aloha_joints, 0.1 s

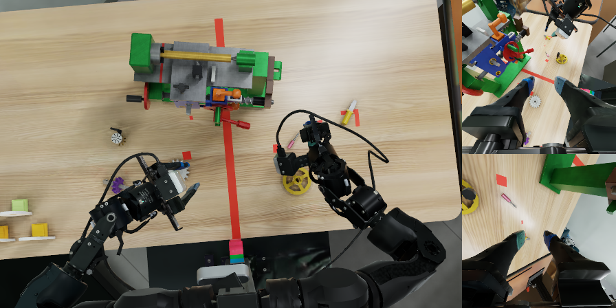R joints 22 54 -53 99 -17 33 -32, 320 -189 125, 58 6 -82, 79 20 57, 32. L joints -3 -67 29 119 -47 -28 21, 242 77 234, 36 -75 -55, -92 -39 -7, 37. Camera 175 0 1470, 8 -1 -100, -9 -100 0
[-0.047, -1.165, 0.498, 2.071, -0.828, -0.489, 0.364, 0.39, 0.383, 0.938, -0.921, 1.737, -0.289, 0.583, -0.566, 0.34]

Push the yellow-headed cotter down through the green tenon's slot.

[-0.047, -1.165, 0.498, 2.071, -0.828, -0.489, 0.364, 0.40, 0.434, 0.956, -1.012, 1.673, -0.450, 0.606, -0.492, 0.34]
